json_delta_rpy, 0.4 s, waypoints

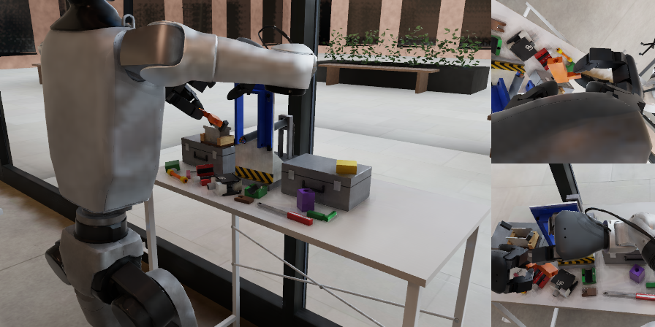R 260 -9 265, 3 67 -74, -58 62 54, 34, tips -25 65 129, -26 107 126, -56 47 56. L 268 64 202, 59 -40 -70, -65 -75 -12, 10, tips 9 70 122, 7 83 127, 44 34 51. Camera -389 -638 381, 72 62 -30, 65 -76 0

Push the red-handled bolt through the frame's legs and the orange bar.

{"right": {"position": {"x": 37.5, "y": -36.2, "z": -48.5}, "rotation": {"roll": 3.7, "pitch": 17.7, "yaw": -24.7}, "grip": 0.42, "thumb": {"thumb_x": 0.1, "thumb_y": 0.7, "thumb_z": -0.1}, "index": {"index_x": 0.2, "index_y": -0.5, "index_z": -0.1}}, "left": {"position": {"x": 38.9, "y": -3.2, "z": -93.7}, "rotation": {"roll": -9.7, "pitch": -10.9, "yaw": 20.1}, "grip": 0.00, "index": {"index_x": 0.0, "index_y": 0.1, "index_z": 0.1}}}
